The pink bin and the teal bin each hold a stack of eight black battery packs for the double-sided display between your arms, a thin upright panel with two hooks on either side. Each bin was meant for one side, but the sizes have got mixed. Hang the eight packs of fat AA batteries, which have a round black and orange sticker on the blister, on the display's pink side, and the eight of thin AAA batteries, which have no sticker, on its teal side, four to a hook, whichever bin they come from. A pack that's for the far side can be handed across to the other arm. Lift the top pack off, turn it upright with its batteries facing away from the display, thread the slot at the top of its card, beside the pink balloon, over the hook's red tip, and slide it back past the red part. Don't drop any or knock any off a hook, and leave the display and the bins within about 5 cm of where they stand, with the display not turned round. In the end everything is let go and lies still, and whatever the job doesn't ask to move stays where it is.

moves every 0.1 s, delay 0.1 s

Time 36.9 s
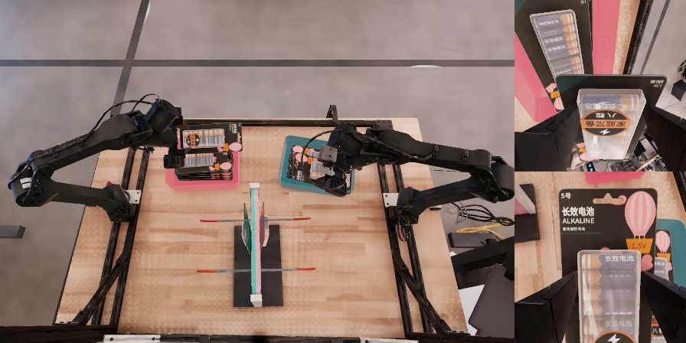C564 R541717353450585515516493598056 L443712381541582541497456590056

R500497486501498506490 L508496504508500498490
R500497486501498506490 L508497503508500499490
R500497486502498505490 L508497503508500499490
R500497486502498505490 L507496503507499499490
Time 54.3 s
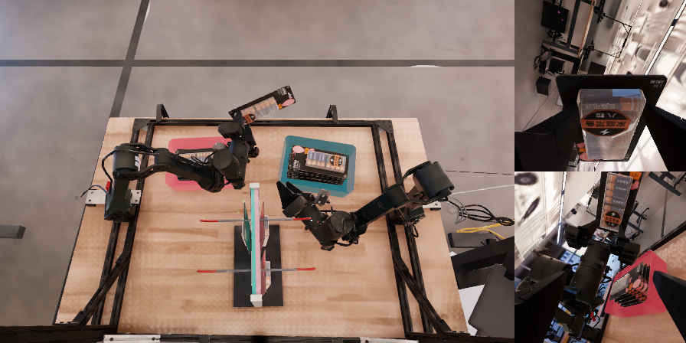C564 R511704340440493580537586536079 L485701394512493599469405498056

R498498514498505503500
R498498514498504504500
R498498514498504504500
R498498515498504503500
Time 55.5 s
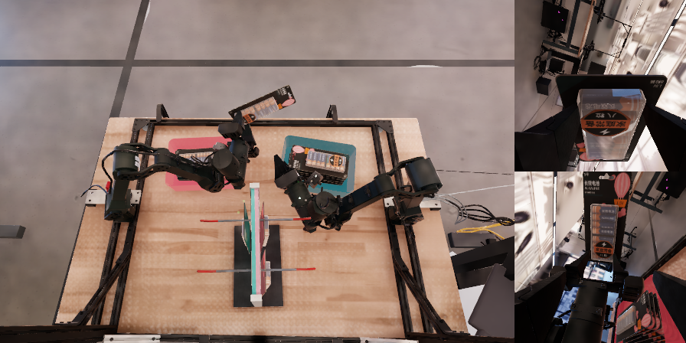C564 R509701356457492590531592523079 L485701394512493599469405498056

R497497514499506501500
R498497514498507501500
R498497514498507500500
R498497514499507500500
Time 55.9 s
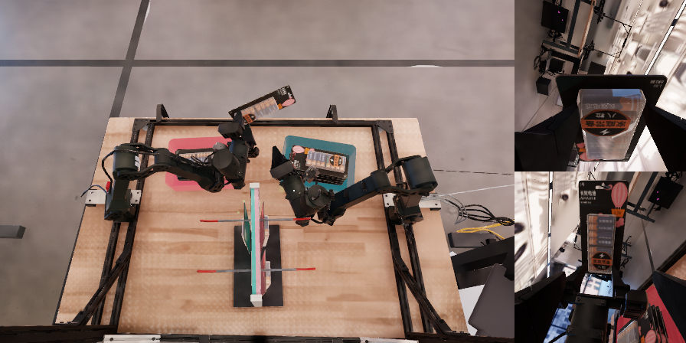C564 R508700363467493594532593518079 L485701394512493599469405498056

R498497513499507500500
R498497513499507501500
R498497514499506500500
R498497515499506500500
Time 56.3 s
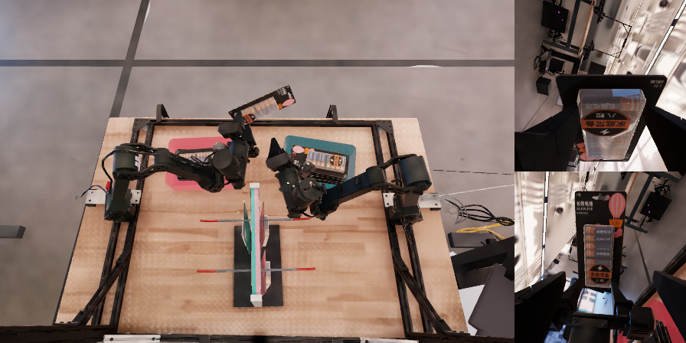C564 R508699369476494597533593514079 L485701394512493599469405498056

R498497513499506500500
R498497513499506500500
R498496514500506500500
R497497515500506499500
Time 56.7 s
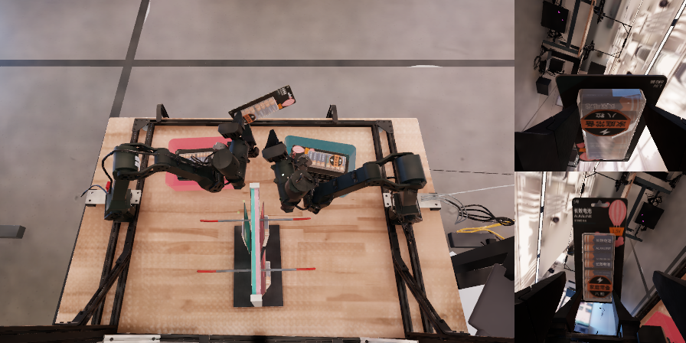C564 R507697374484495599534593510079 L485701394512493599469405498056

R498496513500505499500
R498497512500504500500
R498498511500503500500
R498497510500503500500
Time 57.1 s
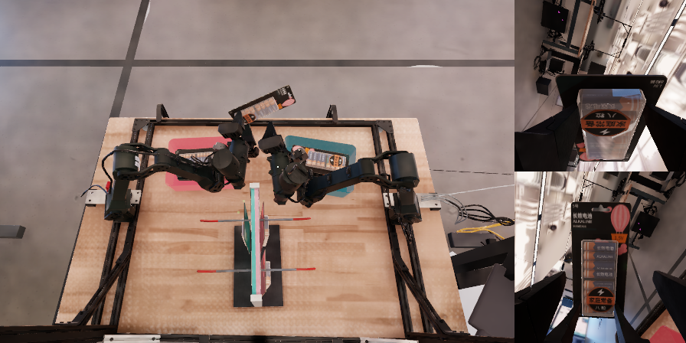C564 R506696379490495599535593508079 L485701394512493599469405498056

R499498509500503499500
R499498508500503500500
R499498507
R499499504500501500500
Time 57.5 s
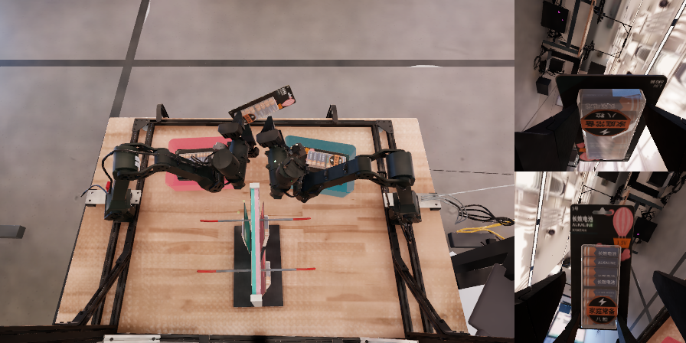C564 R506695383495495600536593506079 L485701394512493599469405498056

R499500504500501499500
R498499505
R498499505500502500500
R499499505
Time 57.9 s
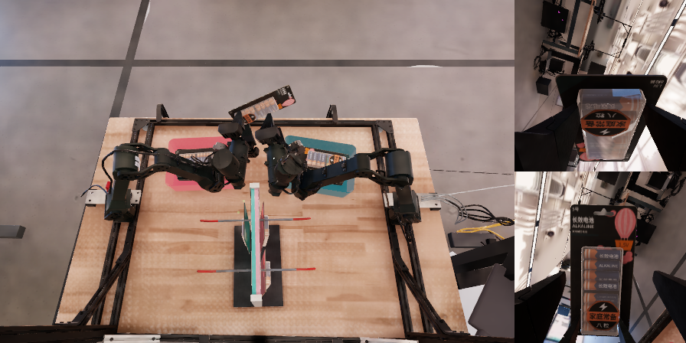C564 R506695385496495600537593506079 L485701394512493599469405498056

R499499504
R499499504500501499500
R499499505
R499499504500502500500
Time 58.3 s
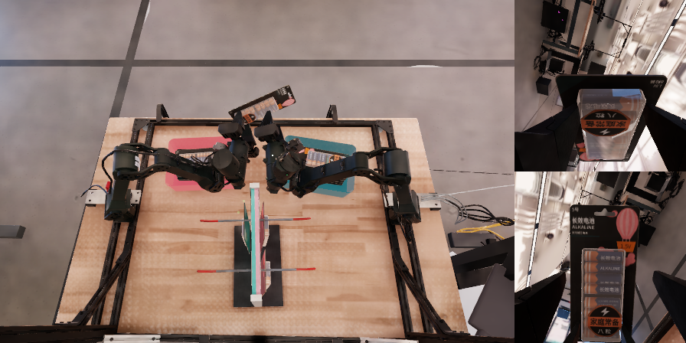C564 R505694387498495600537593505079 L485701394512493599469405498056

R499499504
R499498505
R499499504
R499500504500501499500
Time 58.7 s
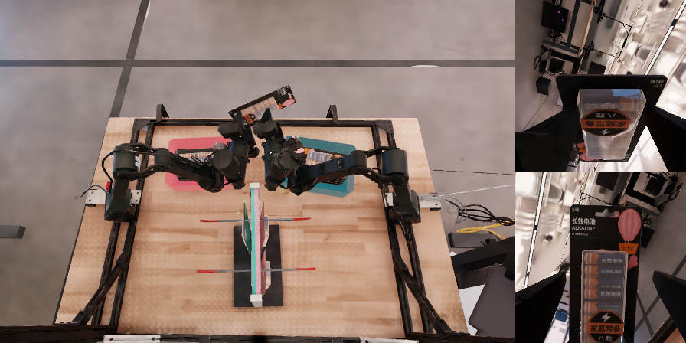C564 R505694389500495600537593504079 L485701394512493599469405498056

R499499503
R499499502
hold
hold
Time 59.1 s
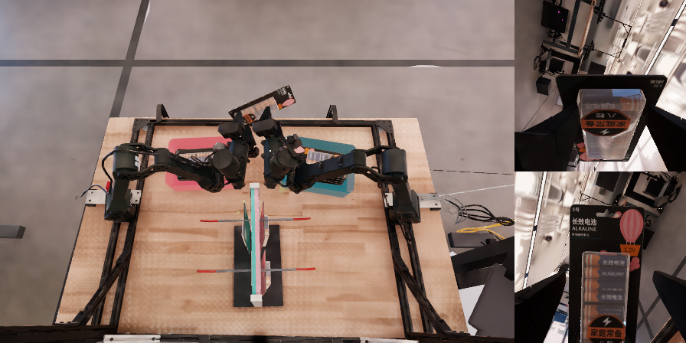C564 R505693390501495600538593504079 L485701394512493599469405498056

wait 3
R498500503499500501500
R496500505499500502500
R496500506499500503500
R498500505
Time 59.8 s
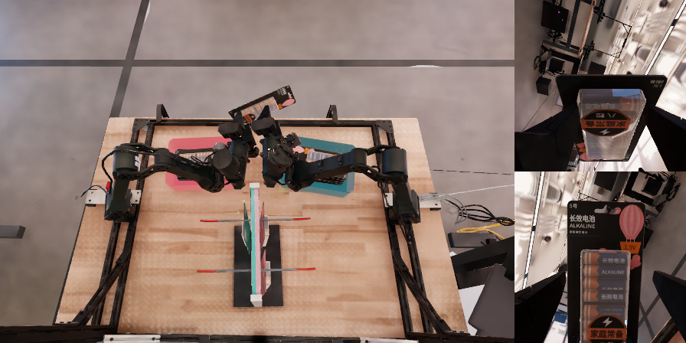C564 R504694391501496600537593503079 L485701394512493599469405498056

R498500505499499502500
R498500505
R498500505
R498499504499500501500
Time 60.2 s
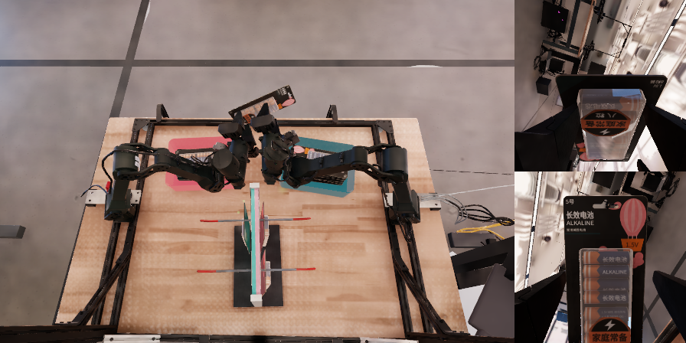C564 R503694394500497600534594503079 L485701394512493599469405498056

R499500504
R499500504
R500500505
R500499506
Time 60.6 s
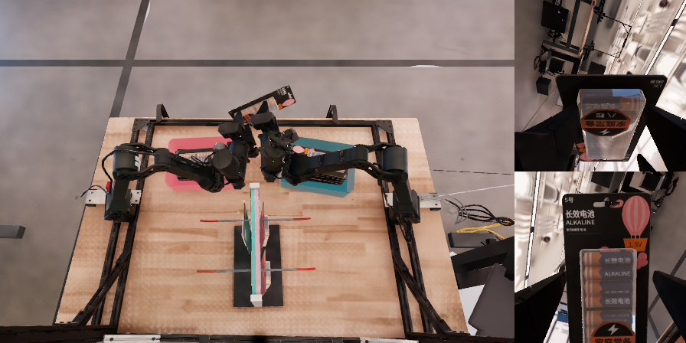C564 R502694395500498600533594502079 L485701394512493599469405498056

R500501505
R500500503
R500500504
R500500505
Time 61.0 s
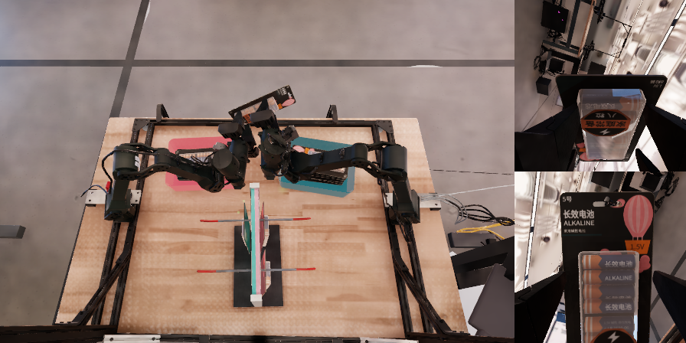C564 R502694397500498600533594502079 L485701394512493599469405498056

R500500504
R500500503
R500500502
R500500501500500500460
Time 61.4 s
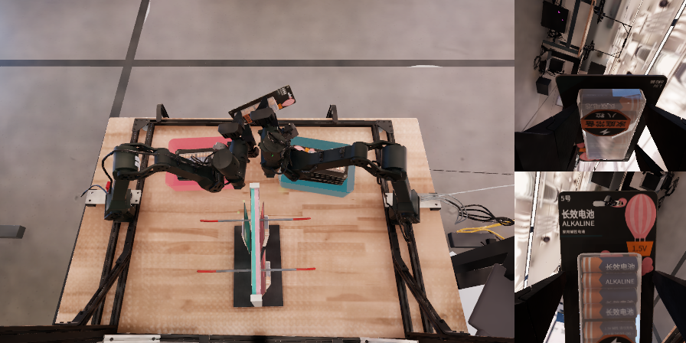C564 R502693398500498600533594502079 L485701394512493599469405498056

R500500501500500500460
R500500500500500500460
R500500500500500500460
R500500500500500500460
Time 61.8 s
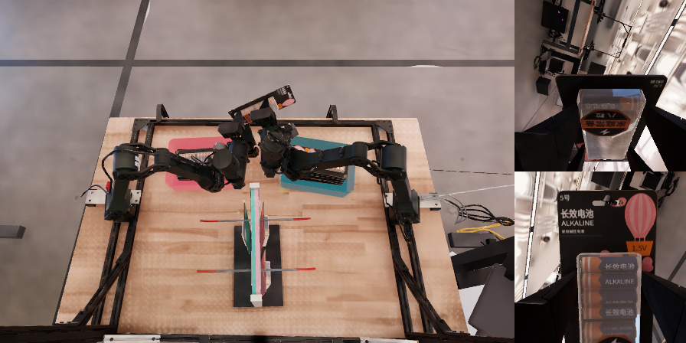C564 R502694399500498600533594502056 L485701394512493599469405497056

R500500500500500500460
hold
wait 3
L500500499500500500525
L500499499500500500525
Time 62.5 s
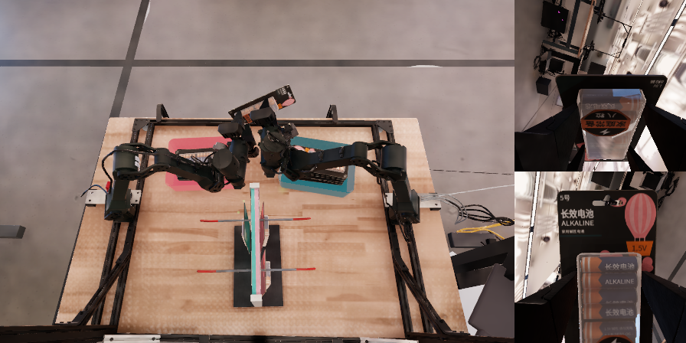C564 R502694399500498600533594502056 L485701394512493599469405497056

L499500500500500500521
hold
hold
hold
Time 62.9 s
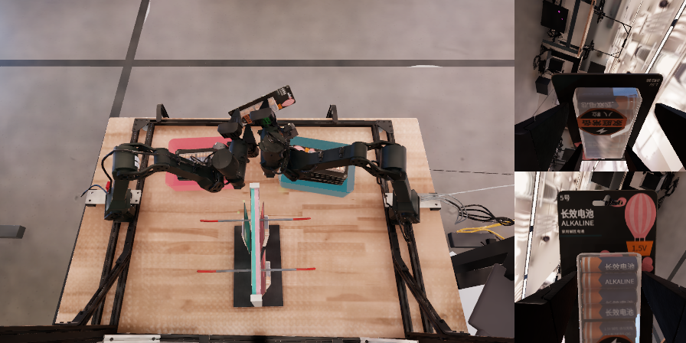C564 R502694399500498600534594502056 L485700394512493599468405497079

hold
L500501494
L499502488
L499501488
L498501489
L499501487
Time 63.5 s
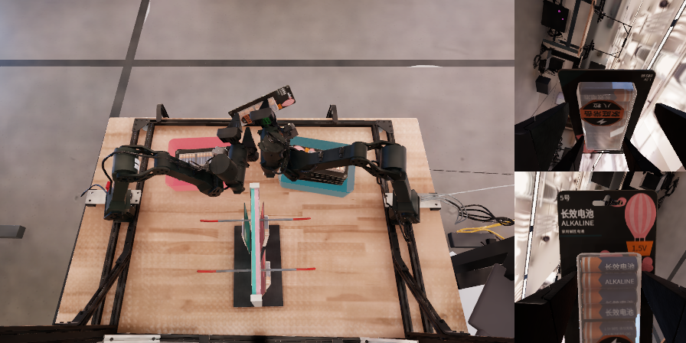C564 R502694399500498600534594502056 L485701390512493599468405497079

L499501488
R506498499500502504490 L498502493501502505500
R512496497500505507490 L498502496502504509500
R514495496500506508490 L498502497502505511500
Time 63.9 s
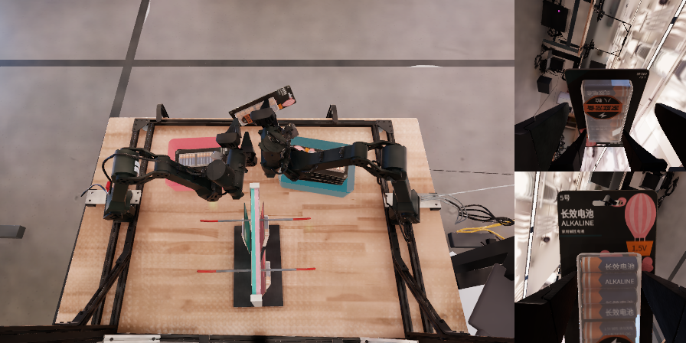C564 R503694398501498600531595501056 L484701387514493599471404497079

R514495495500505507490 L498502498501505511500
R514496495499504507490 L498502498501506511500
R513496495499504507490 L498502498501506510500
R513497494500503505490 L498503498502506511500
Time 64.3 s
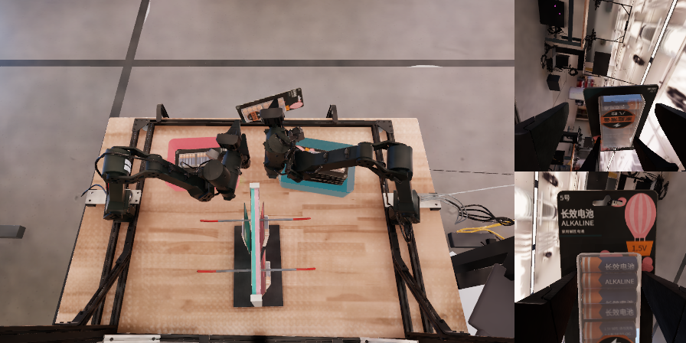C564 R509691396508499600521598499056 L483702385523494597486401497079

R512497492500501503490 L497503498502506511500
R512496492500501502490 L497503498501506511500
R510497491500500501490 L497502498501506510500
R510498489500498499490 L497503498501506511500
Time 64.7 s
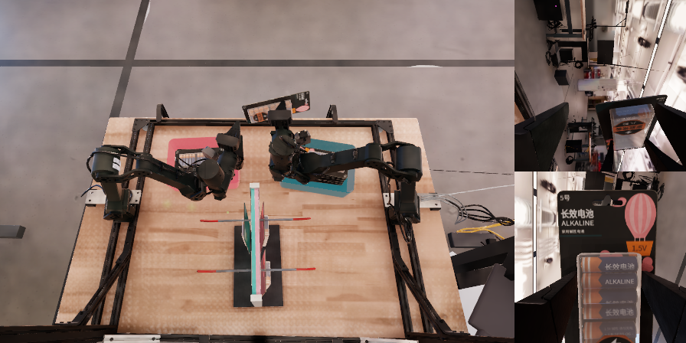C564 R514690393510499599517599499056 L482703385532496595501400495079

R509498488500497499490 L497502498501506510500
R508500488499496498490 L497503498501506511500
R507500488499496496490 L497503499501506511500
R507500488500496495490 L497503498501506511500
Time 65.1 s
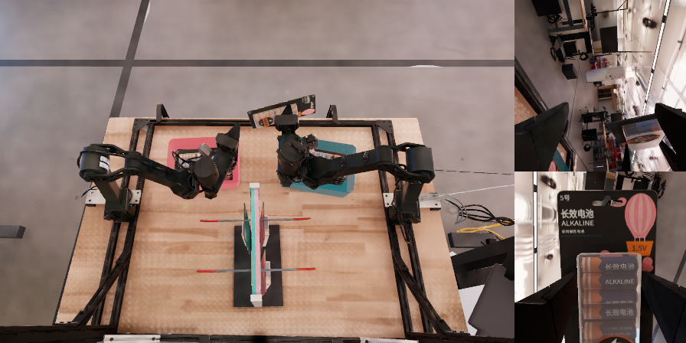C564 R517689389507499600518598499056 L481705384539499592513401493079

R506500488500495495490 L496503498501506510500
R506500487500494495490 L496504498502506511500
R505501487499494494490 L497504499502506511500
R505501487500494494490 L497504499501506511500
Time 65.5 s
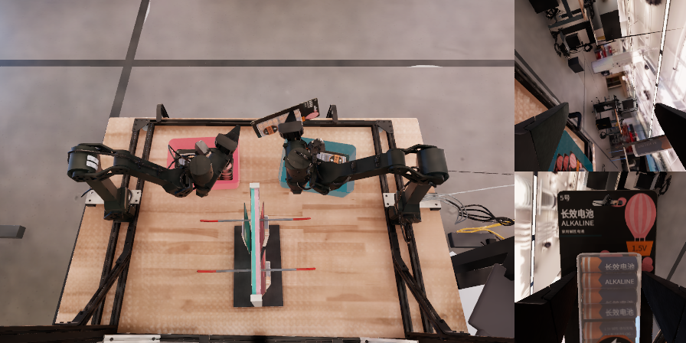C564 R520689383499500600526597500056 L480706383548504588529405489079

R505500486500494494490 L496504499501507511500
R505501486500494494490 L496504499501507510500
R505500487500494494490 L496504499501506510500
R505502487501493493490 L496504498501506511500
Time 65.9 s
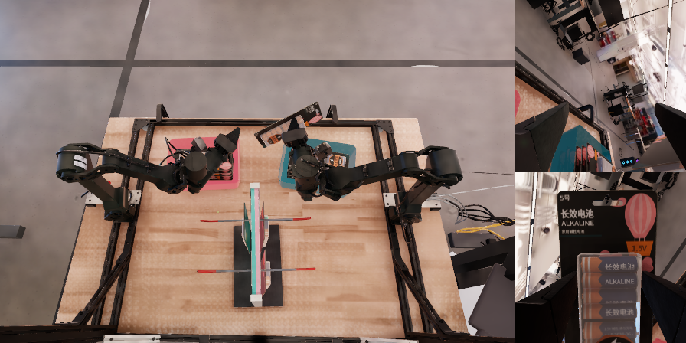C564 R522689378491501600534594502056 L478708383554510583541410484079

R505501487501493494490 L496504498501507511500
R504502486501493493490 L495505499501507510500
R504501486500493494490 L496505499501507510500
R504502486501493493490 L496504499502506510500
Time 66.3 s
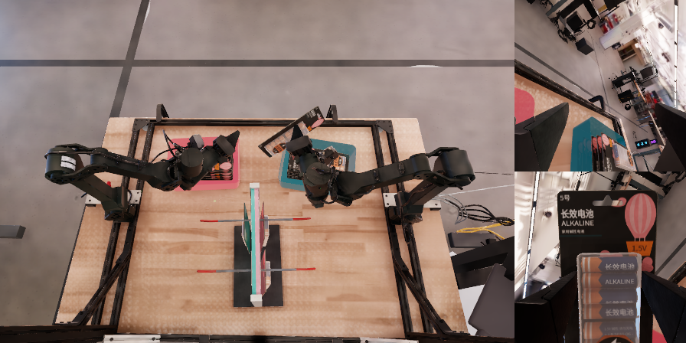C564 R523690372481501598542590507056 L476710382560517578551417479079

R504502487501493493490 L495504499502507511500
R504502486501493494490 L495505498501507511500
R504501486501493495490 L495505499501507510500
R504501486502492494490 L495505499501507510500
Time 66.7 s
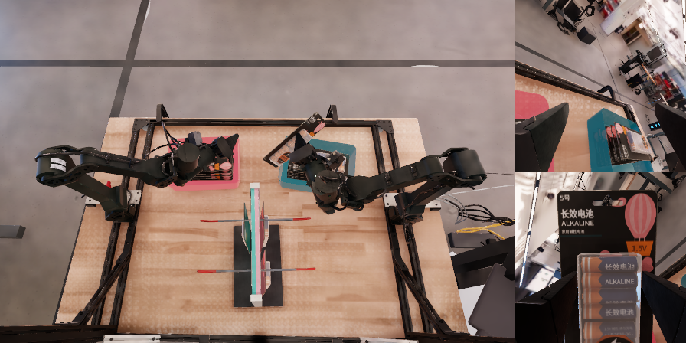C564 R525691367472502596549586512056 L474712382564525572561426472079

R504501486502492493490 L495504499501507510500
R504501486502492494490 L496505498501507510500
R504502487502493495490 L496504499502507510500
R504502486503492494490 L495504499502507510500
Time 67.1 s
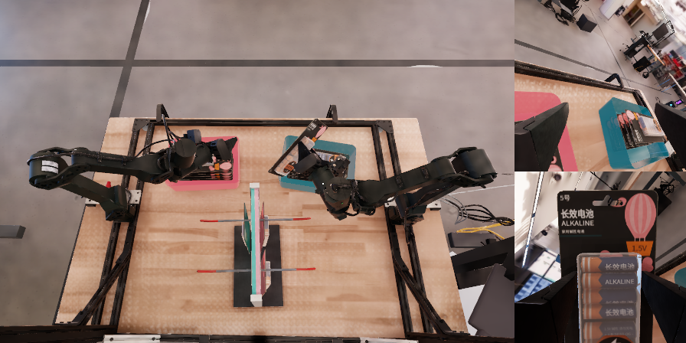C564 R526691362463503593554582519056 L472714381567532567567434465079

R504501486503492494490 L495503499501507510500
R504502486503492494490 L495504499501507510500
R504502486503492495490 L496504499501508510500
R504502486503492495490 L496503499501508509500
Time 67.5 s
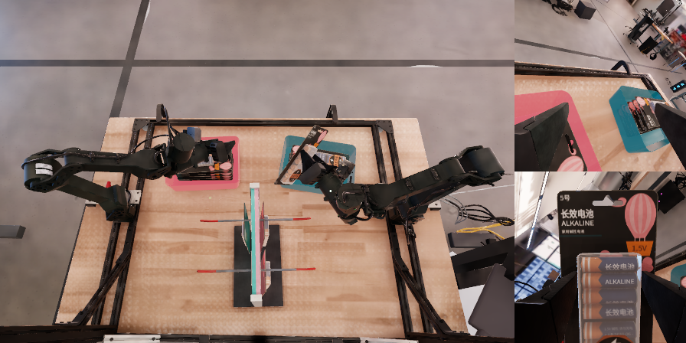C564 R528692355452503588558576529056 L470716381568542561572446457079

R504502486503492495490 L495503499501507509500
R504501486504492495490 L495505499501507510500
R504502487504492495490 L495504499501507510500
R504502487504492495490 L495504499501508509500
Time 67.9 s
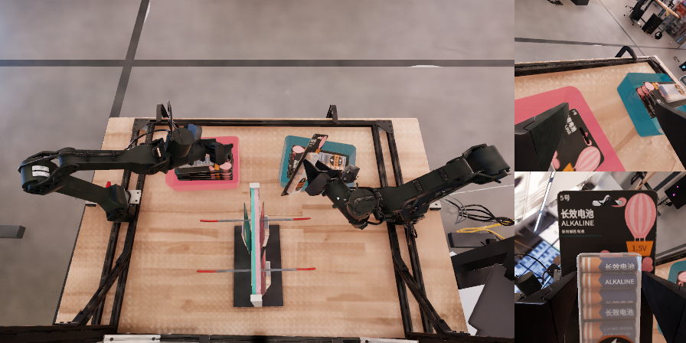C564 R529693350443503582559571538056 L468718381568549555574455449079

R504502486504491496490 L494504499501509509500
R504502486504491496490 L495503499501508509500
R504502486505492496490 L495503499501508509500
R504502485505492496490 L494504499501508510500
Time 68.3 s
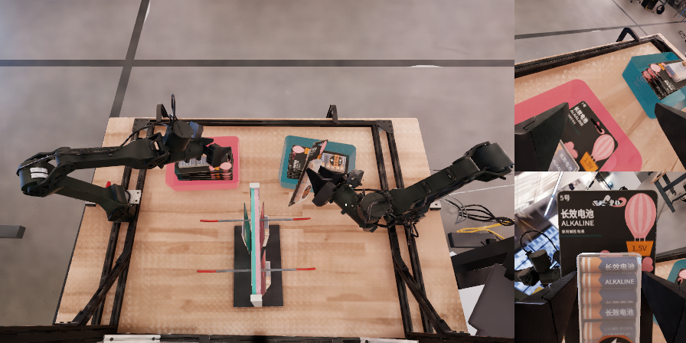C564 R531693344433503574558564550056 L465720380566558547572466440079

R504502486505492496490 L495504499501508509500
R504502486505491496490 L495504499501508509500
R504502486505491496490 L495505499501509509500
R503502486505491497490 L494505499501509509500
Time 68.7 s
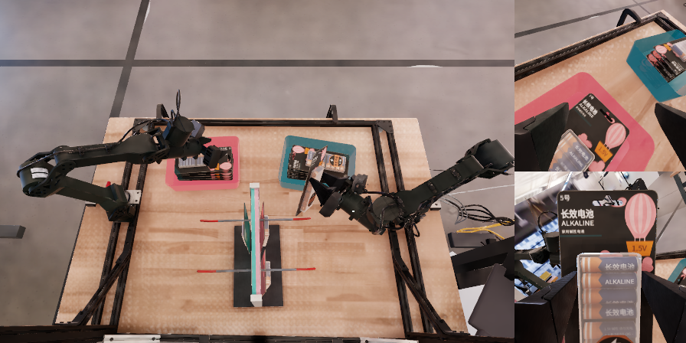C564 R533694338425502566555557561056 L463722380563566541569476431079

R504502485505491497490 L494505499500509509500
R504502485506491497490 L495504499500509509500
R504501486506491498490 L495504499500508509500
R504502486506491498490 L495504499500508509500
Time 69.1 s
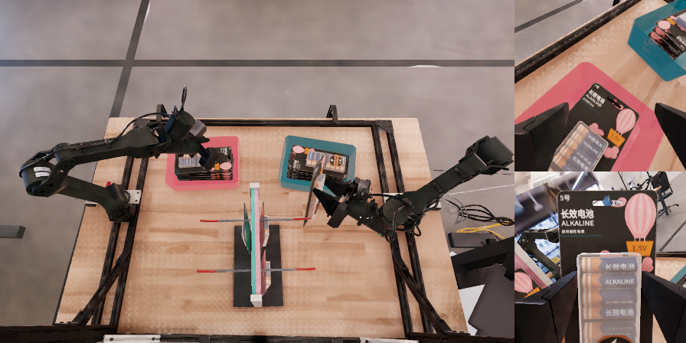C564 R534695333418501557550551570056 L460723379560572534563484424079

R504502485506491498490 L494504500500509508500
R503502486506491498490 L494504499500509508500
R503502486507492498490 L495505499500509508500
R504502485507491498490 L495504499500510508500
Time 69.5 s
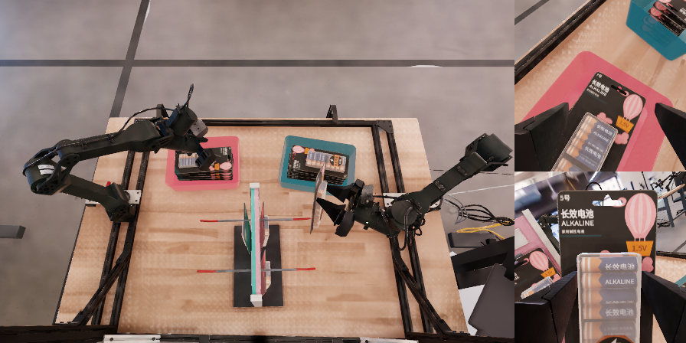C564 R536696327411499546541542581056 L458725379554580527554492416079

R504501485507491498490 L494504499500510508500
R503502486507491498490 L494504499500509508500
R503502485507491499490 L494505499499509509500
R504502485507491499490 L495505499499510508500
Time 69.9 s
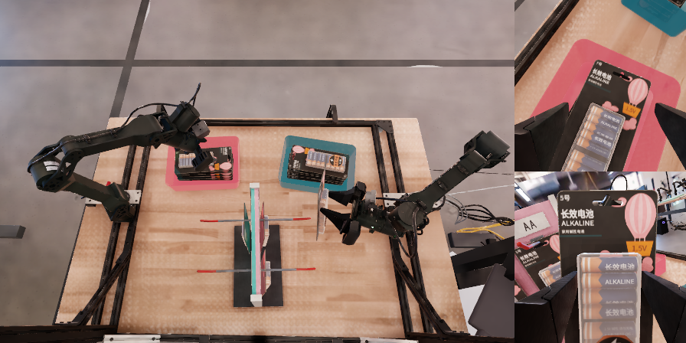C564 R537697322407498536533534588056 L455727379548585521545496411079

R503502486508491499490 L495504500499510507500
R502502487508492499490 L495503500500509507500
R502502488507493499490 L495503500500508507500
R502501490505494499490 L496503500500506505500
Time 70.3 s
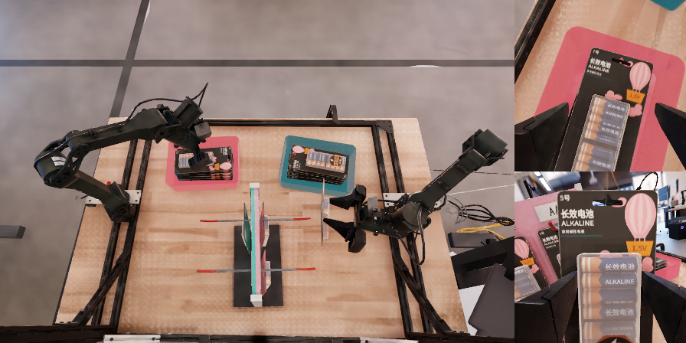C564 R538698315403497522521523595056 L453729379540591513531500405079

R501501491506494499490 L497502500499505504500
R501502491506494499490 L497502499499506504500
R501501491506494500490 L497502499500506504500
R500501494505496500490 L498501500500504503500
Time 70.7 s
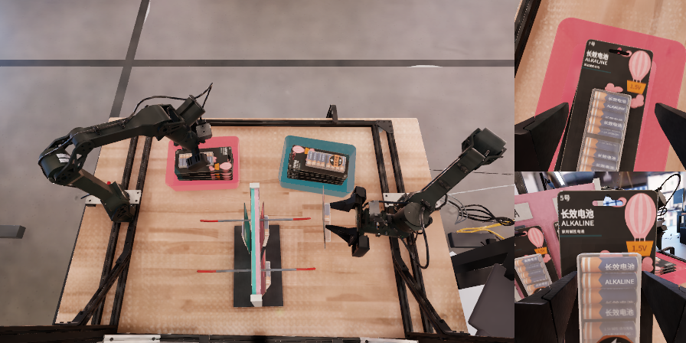C564 R538698312401497514514516598056 L451730378535593509524501403079

R500500494504497499490 L498501501500503503500
R500501494505497499490 L499501501500504503500
R499501494505496499490 L498502500500504503500
R499500494505496500490 L498501500499503502500
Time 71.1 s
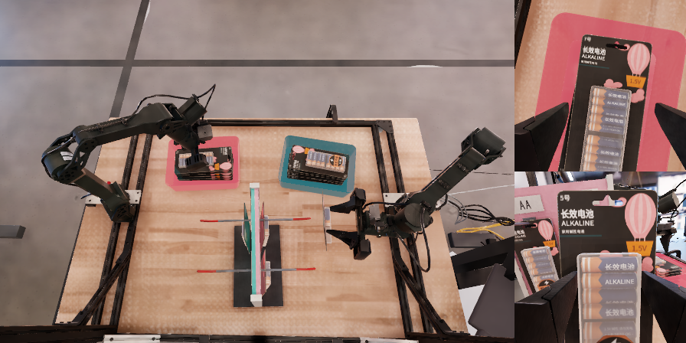C564 R538699309400497509509509599056 L451731378532594507518501402079

R499499495504497500490 L498501500500503502500
R500500496503498500490 L499501501500503502500
R499501497503498499490 L499501500500503502500
R497500496503497499490 L499501500500503502500
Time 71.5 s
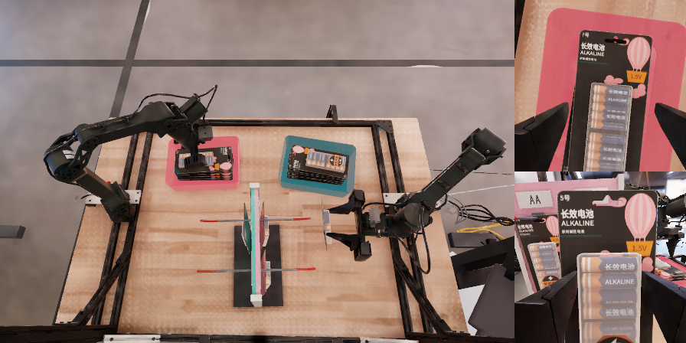C564 R538699308400498505505504600056 L450731378529595505515501401079

R496501496504497499490 L498501500500504503500
R497500496504498500490 L498501501500504503500
R496500498 L498501500500504503500
R495499499 L498502500499504502500
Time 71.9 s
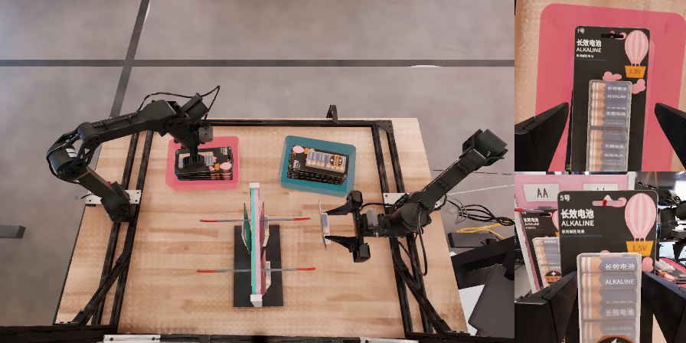C564 R537699306400499501501499600056 L449732378526596503510501400079

R495499499 L498502500499504503500
R496499500 L499501500500503502500
hold
hold
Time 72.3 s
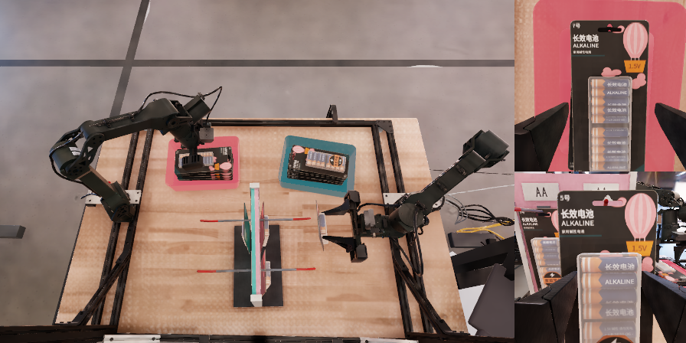C564 R535699306400499501501498600056 L448732378523597502506500400079

hold
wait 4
R498500499 L502504499499500501500
R496500498 L505509497499499502500
R495500499 L506513497
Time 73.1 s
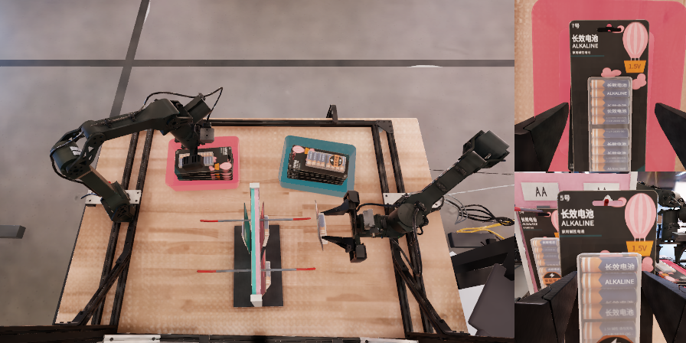C564 R535699306400499501501498600056 L449733378523597501505500400079

R495499500500499500490 L505514498
R495499500 L502512500
R495500499 L502510500
R494501499 L502507500
